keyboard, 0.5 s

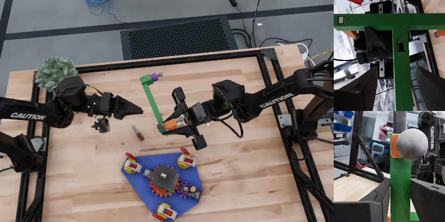R -17 654 243, -91 -6 -41, -38 -22 90, 20. L -94 675 309, 99 2 -14, 2 96 28, 39. Camera 884, -1 91 41, 100 2 0

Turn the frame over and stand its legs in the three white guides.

R> a1 s1 x12
